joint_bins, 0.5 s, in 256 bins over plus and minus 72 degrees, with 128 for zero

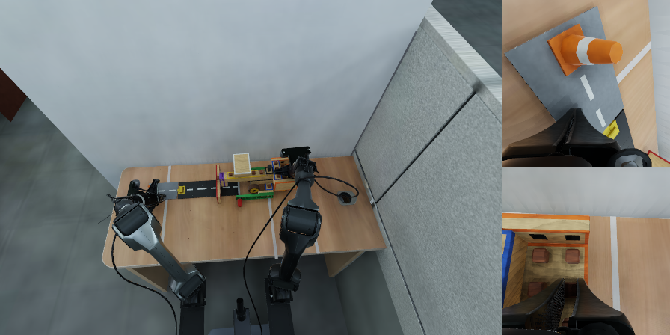R joints -16 100 -69 12 36 -26, 420 -236 106, 50 2 -87, 5 -100 1, 13. L joints 40 115 -62 -58 46 22, 374 319 16, 57 -31 -76, 70 -30 65, 0. Camera -173 -37 1026, 56 -3 -83, -4 -100 0

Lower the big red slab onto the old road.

120 131 123 134 131 116 0 128 128 128 128 128 128 0
